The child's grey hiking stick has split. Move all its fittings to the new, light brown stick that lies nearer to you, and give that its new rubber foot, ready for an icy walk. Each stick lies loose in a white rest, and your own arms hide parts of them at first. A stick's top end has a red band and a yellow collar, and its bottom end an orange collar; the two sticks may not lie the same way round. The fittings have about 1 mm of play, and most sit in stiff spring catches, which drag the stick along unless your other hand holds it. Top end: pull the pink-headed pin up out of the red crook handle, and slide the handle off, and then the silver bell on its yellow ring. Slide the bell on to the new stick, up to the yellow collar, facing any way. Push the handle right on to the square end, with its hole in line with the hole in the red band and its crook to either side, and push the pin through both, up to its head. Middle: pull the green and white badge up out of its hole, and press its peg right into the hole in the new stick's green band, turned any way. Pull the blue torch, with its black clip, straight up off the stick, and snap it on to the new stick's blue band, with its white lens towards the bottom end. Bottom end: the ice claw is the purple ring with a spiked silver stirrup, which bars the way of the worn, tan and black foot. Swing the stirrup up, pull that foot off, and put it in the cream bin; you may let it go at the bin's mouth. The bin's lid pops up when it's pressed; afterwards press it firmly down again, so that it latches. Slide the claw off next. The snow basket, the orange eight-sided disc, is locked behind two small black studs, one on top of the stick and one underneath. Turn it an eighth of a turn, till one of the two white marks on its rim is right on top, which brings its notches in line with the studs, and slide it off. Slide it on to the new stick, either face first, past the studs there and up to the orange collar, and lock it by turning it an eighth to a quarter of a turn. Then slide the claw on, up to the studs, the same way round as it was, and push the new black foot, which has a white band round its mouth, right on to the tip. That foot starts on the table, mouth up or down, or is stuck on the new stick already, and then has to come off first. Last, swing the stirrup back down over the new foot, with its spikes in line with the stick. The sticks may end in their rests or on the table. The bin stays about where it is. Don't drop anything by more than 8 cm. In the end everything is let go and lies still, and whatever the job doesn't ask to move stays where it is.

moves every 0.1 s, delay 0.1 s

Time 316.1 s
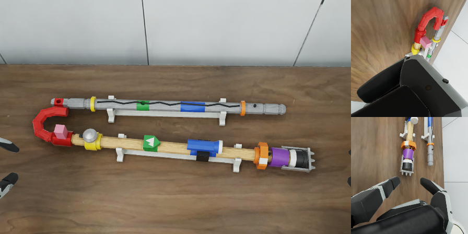C563 R580675314451575544501450587037e581695219 L429676315566566537501450587035e430697223

hold
hold
hold
hold
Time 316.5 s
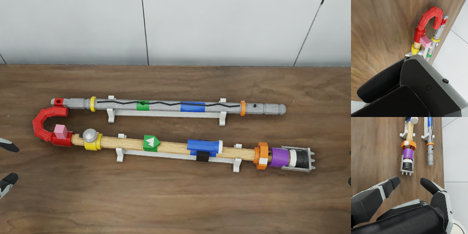C563 R580675314451575544501450587037e581695219 L429675315566566537501450587035e430697223

hold
hold
hold
hold
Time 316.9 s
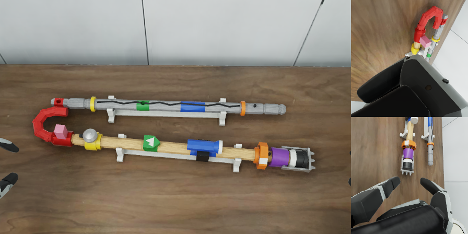C563 R580675314451575544501450587037e581695219 L429675315566566537501450587036e430697223

hold
hold
hold
hold
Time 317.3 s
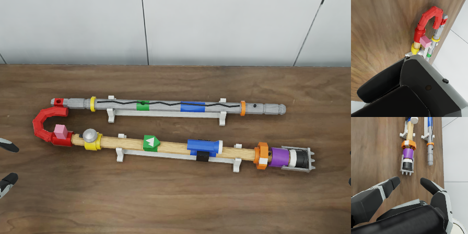C563 R580675314451575544501450587037e581695219 L429675315566566537501450587036e430697223

hold
hold
hold
hold
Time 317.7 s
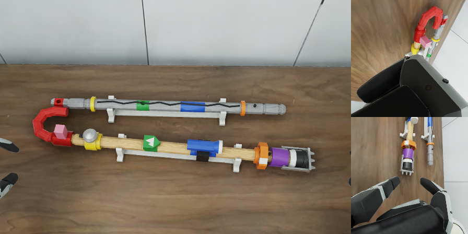C563 R580675314451575544501450587037e581695219 L429675315566566537501450587036e430697223

done
